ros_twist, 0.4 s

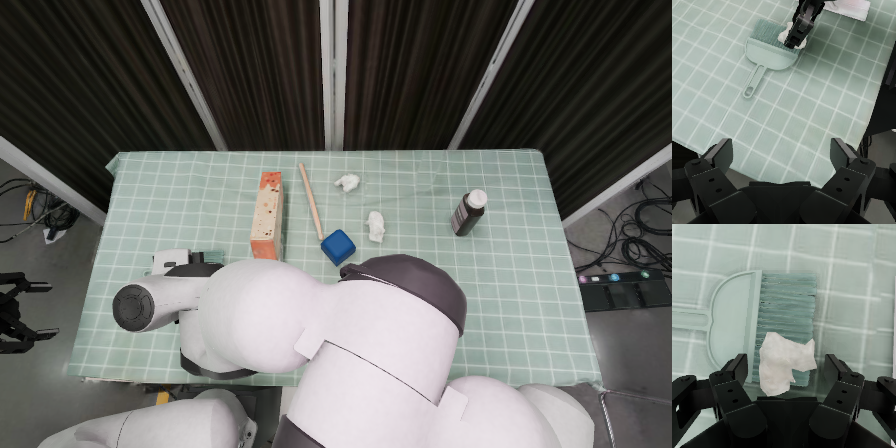R 287 317 44, 31 5 -95, 15 -99 0, 68. L 195 555 179, 23 -44 -87, -89 -46 0, 85. Camera 110 1 915, 38 2 -93, 6 -100 1

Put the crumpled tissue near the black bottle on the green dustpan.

right_twist: {linear: {x: 0.011, y: -0.027, z: 0.201}, angular: {x: 0.01, y: 0.04, z: 0.00}}
right_gripper: {position: 0.069}
left_twist: {linear: {x: 0.000, y: 0.000, z: 0.000}, angular: {x: 0.00, y: 0.00, z: 0.00}}
left_gripper: {position: 0.085}
